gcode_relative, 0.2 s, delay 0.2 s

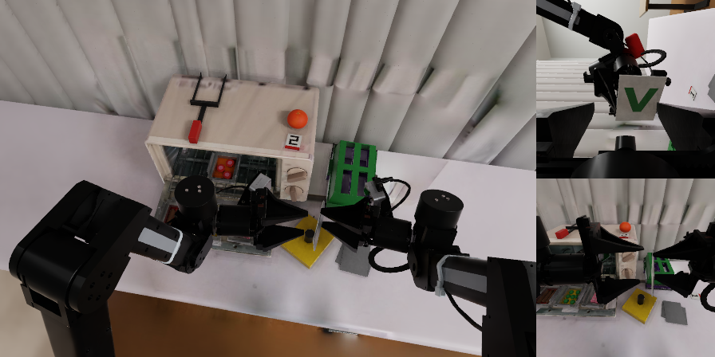R 347 -69 196, 17 98 -11, -6 12 99, 59. L 324 -18 212, 9 -100 0, -1 0 -100, 74. Camera 47 -2 793, 53 8 -84, 14 -99 0

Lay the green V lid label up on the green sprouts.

T1 G91 G1 X-0.8 Y0.3 Z2.3 A1.9 B1.4 C0.0 S53.7
T2 G91 G1 X0.0 Y0.0 Z0.0 A0.0 B0.0 C0.0 S74.8
